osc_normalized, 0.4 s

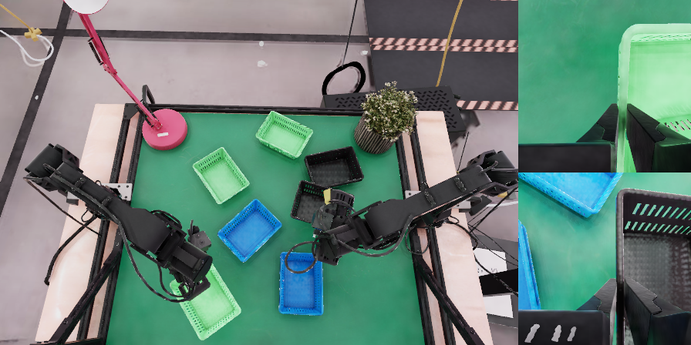R -57 -132 126, 29 44 -85, 94 -27 18, 5. L -185 194 140, -19 -13 -97, -79 -57 23, 5. Camera -276 19 1004, 38 1 -92, 2 -100 0

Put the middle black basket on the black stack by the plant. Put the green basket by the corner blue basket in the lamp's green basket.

[0.303, -0.167, 0.163, -0.003, -0.011, 0.286, 1.00, 0.675, -0.010, 0.020, -0.013, -0.009, 0.018, 1.00]
